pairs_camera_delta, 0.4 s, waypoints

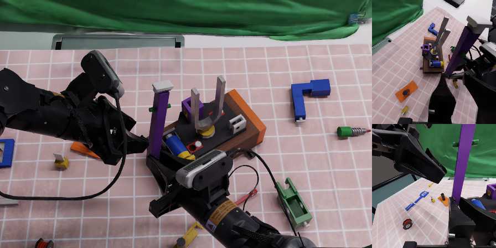R -46 59 785, -69 -55 47, 71 -39 59, 17. L -80 14 736, 69 19 70, 46 63 -62, 40. Camera 861, 0 -49 -87

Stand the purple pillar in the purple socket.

R: position x=+0 y=+0 z=+0 rotation rx=-0.1 ry=+0.0 rz=+0.0 grip=-17 | L: position x=+23 y=+3 z=+19 rotation rx=+0.4 ry=+1.5 rz=+1.5 grip=+1
